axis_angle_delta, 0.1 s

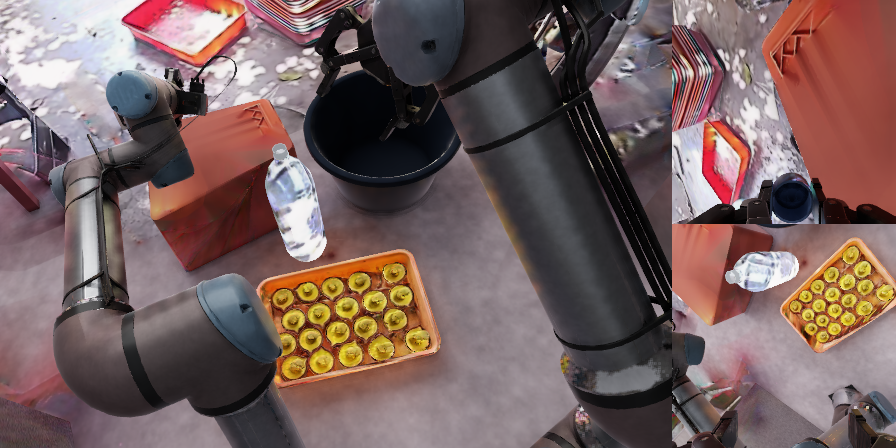R 420 -67 641, -6 52 -85, -67 -65 -35, 88. L 865 247 346, 71 -1 -71, -67 32 -67, 33. Camera -6 0 1062, 55 -3 -84, -20 -98 -9

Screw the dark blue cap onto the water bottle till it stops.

right position: 0.0 0.0 0.0; rotation: -0.04 0.93 -0.36 0.1; gripper: 8.8
left position: 0.9 1.3 5.1; rotation: -0.33 -0.91 0.26 19.1; gripper: 0.0
